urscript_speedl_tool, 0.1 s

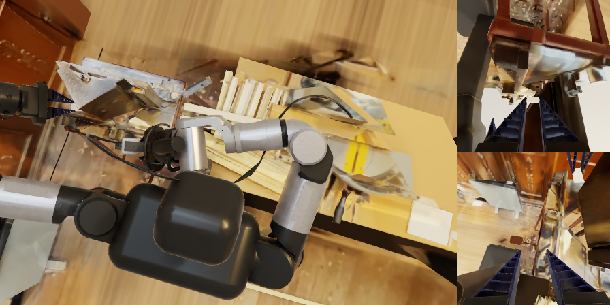R -252 1063 85, -65 76 0, 1 1 100, 43. L -476 1102 219, 65 76 2, -2 -1 100, 23. Camera 1312, 0 100 7, 100 0 0

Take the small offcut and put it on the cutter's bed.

speedl(in_tool([0.000, 0.000, 0.000, 0.00, 0.00, 0.00]), a=5) # right
rq_move(147) # right
speedl(in_tool([0.034, 0.044, 0.011, 0.03, -0.10, 0.04]), a=5) # left
rq_move(255) # left
